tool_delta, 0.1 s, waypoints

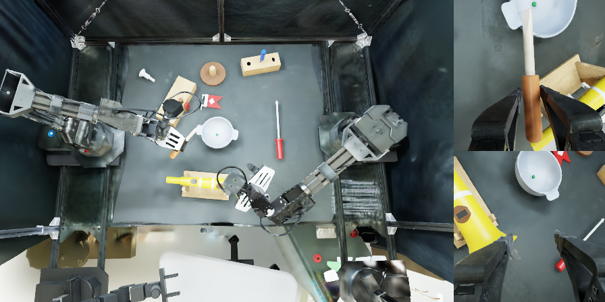R 58 883 122, -31 73 61, 55 -39 74, 46. L -148 920 221, 40 91 1, 81 -35 -47, 19. Camera 1058, 1 98 21, 100 -1 0

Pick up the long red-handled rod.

R461532512488507524501 L544518508495496469481
